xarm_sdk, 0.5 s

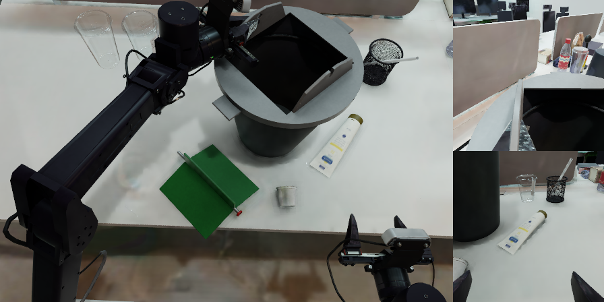R 240 -294 126, 98 4 -18, 3 -100 -6, 87. L 570 -33 311, 67 -73 -13, -74 -68 1, 6. Camera 56 10 793, 44 0 -90, 4 -100 2
right.set_servo_cartesian([240.2, -294.3, 126.1, -161.9, -78.9, -16.3])
right.set_gripper_position(843)
left.set_servo_cartesian([570.4, -33.1, 310.6, 176.3, -82.6, -43.8])
left.set_gripper_position(57)

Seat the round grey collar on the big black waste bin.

right.set_gripper_position(850)
left.set_servo_cartesian([570.1, -32.9, 308.4, 176.1, -81.9, -43.6])
left.set_gripper_position(217)
